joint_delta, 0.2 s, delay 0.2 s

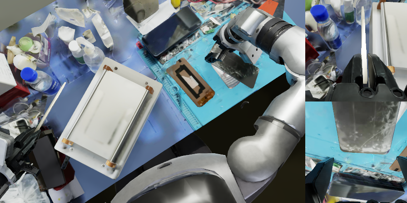R joints -81 -73 97 18 -106 -44 -30, 287 -266 48, 15 11 -98, -57 82 1, 81. L joints 65 83 56 -21 -69 10 -42, 219 229 167, 57 -58 -58, -70 -71 1, 7. Camera 90 3 724, 17 -7 -98, -37 -93 0

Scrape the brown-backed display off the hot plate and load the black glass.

R499494513492512506511501 L500500500500500500500493
